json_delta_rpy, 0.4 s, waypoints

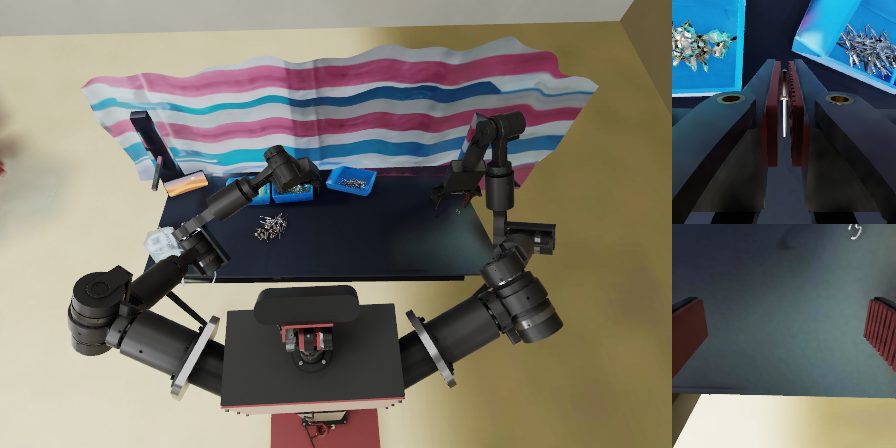R 439 -434 143, -1 0 -100, 1 -100 0, 86. L 567 -8 107, 33 -27 -90, 3 -95 30, 4. Camera -195 -32 1288, 45 -3 -89, -4 -100 1

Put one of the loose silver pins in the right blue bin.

{"right": {"position": {"x": -0.1, "y": 0.0, "z": -0.2}, "rotation": {"roll": 0.0, "pitch": 0.0, "yaw": 0.1}}, "left": {"position": {"x": 43.5, "y": -99.6, "z": -2.5}, "rotation": {"roll": -1.6, "pitch": -8.1, "yaw": -3.8}, "grip": 0.00}}
